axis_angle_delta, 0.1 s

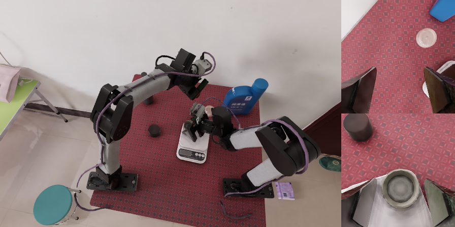R 260 -33 54, 44 80 -42, 87 -48 -1, 77. L 394 -43 155, 42 -56 -72, -81 -59 -1, 76. Camera -141 32 864, 49 2 -87, 5 -100 0

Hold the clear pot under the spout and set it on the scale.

right position: -0.1 -0.2 0.5; rotation: -0.61 0.79 -0.05 0.7; gripper: 7.8
left position: 0.0 0.0 0.0; gripper: 7.6
